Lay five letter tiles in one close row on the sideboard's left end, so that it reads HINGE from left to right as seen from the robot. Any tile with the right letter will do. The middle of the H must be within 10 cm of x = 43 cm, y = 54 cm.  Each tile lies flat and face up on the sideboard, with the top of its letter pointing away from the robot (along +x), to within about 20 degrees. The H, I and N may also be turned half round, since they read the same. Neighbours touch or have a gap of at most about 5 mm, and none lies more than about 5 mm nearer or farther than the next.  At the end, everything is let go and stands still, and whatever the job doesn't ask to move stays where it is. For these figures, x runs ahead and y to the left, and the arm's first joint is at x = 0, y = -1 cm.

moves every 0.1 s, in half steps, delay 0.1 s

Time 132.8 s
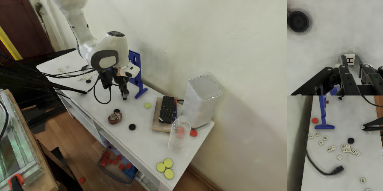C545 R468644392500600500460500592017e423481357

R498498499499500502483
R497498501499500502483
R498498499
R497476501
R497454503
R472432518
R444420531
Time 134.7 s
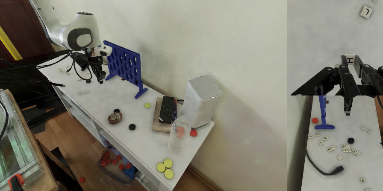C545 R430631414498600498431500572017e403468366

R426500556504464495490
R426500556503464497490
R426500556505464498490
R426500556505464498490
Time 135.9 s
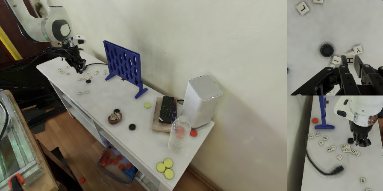C545 R394629436500600500404500527017e387468376

R422520563500464500490
R422520565500462500490
R424522564500462500490
R422522565500462500490
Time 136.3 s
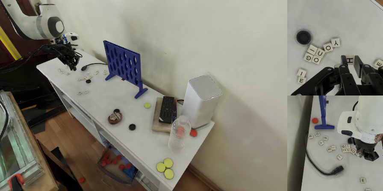C545 R382628443500600500400500509017e383470379

R421522567500464500490
R421524567500464500490
R419524566498464499490
R416524567498462499490
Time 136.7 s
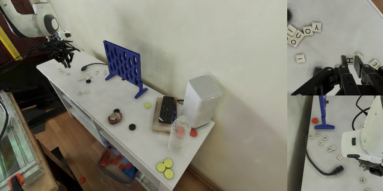C545 R370628451500600500400500491017e378472382

R418524568500464500490
R416526567500462500490
R416526567500462500490
R417528565500464500490
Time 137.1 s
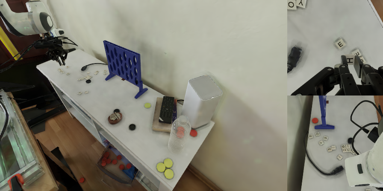C545 R358628459500600500404500473017e374476385

R415532566500462500490
R412536567500458500490
R427536559500464500490
R434548553500462500490
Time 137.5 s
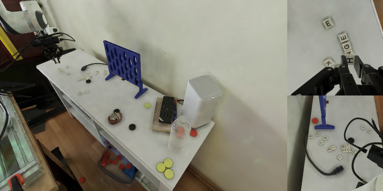C545 R347628466500600500410500456017e370480388

R443556548500460500490
R453556540499464502490
R465562532499462502490
R476562524499462502490
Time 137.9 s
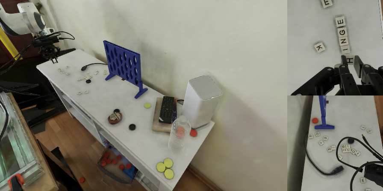C545 R341632470500600500420500441017e368486391

R483558518499466502490
R484554515499476502490
R483550512499486502490
R484542510499492502490
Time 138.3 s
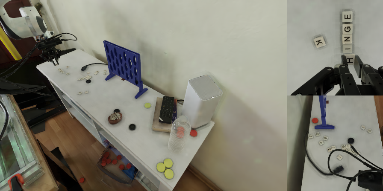C545 R340637471501600499428500431017e368490393

R484538510
R484536510
R485536509
R485536509
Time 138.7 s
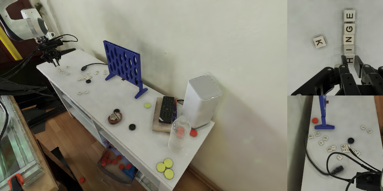C545 R340639472500600499428500430017e368492394

R485534509
R485534509
R485532509
R485530509
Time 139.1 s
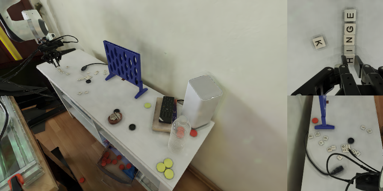C545 R340640472500600499428499430017e368494394

R485528509
R485528509
R486526507
R488524508
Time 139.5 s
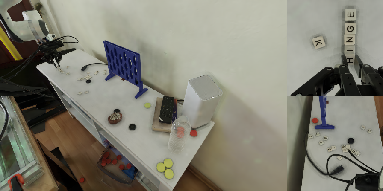C545 R340642472500600499429499430017e368495395

R491518505
R497510505
R502502505
R505498504
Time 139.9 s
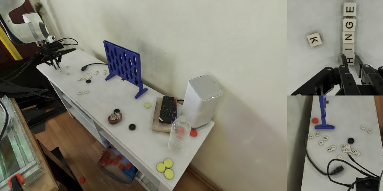C545 R338644473500600499430499429017e367497395

hold
hold
hold
R496498498
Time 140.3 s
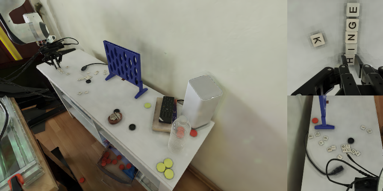C545 R339644473500600499430500429017e367497395

R496498498
R497498497
R499498497
R500498496
R500498496
R500498496
R500498496
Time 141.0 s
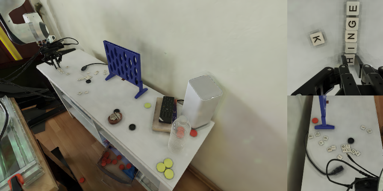C545 R338644473500600499430500429017e367497395

R502498496
hold
hold
hold
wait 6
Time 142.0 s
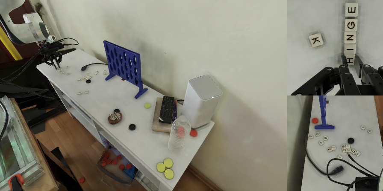C545 R339644472500600499429499429017e367497395

hold
hold
R499498502502500501514
R499498502502500501513
R499500502500500500513
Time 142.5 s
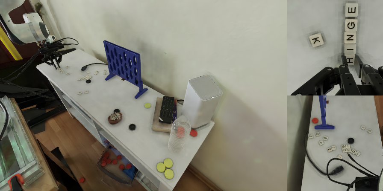C545 R339644473500600500430500429025e367497395

R500500500500500500505
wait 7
R500484500
R500466500
R497440501
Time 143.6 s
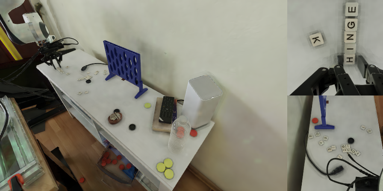C545 R339643473500600500430500429030e367495395

R495418502
R491410500
R490410498
R490422493
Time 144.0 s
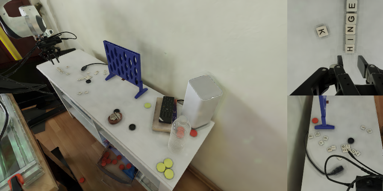C545 R338632476500600502429501429030e367489393

R490436493
R493460490
R496480489
R499494488
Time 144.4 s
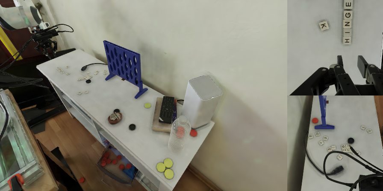C545 R337624476500600502430501429030e367484390

R499500488
R498498490
R497498492
R498496495
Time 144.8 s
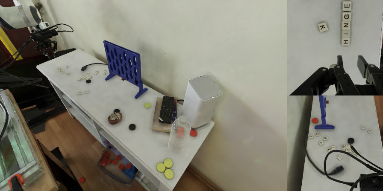C545 R337624475500600501430500429030e367484390

hold
hold
hold
hold
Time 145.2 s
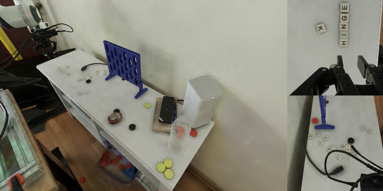C545 R337624474500600499430499429030e368484390

hold
hold
hold
hold
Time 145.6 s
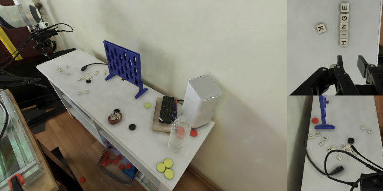C545 R337624474500600500430499429030e368484390

hold
hold
hold
hold
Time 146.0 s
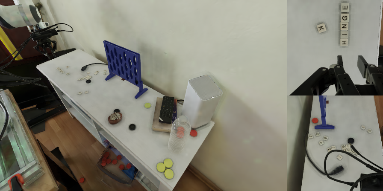C545 R337624475500600500429500429030e368484390

hold
hold
hold
hold
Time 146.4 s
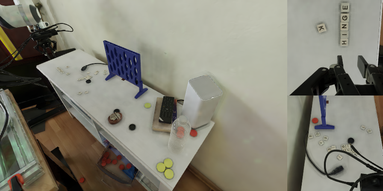C545 R337624475500600500429500429030e368484390

hold
hold
hold
hold
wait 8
done
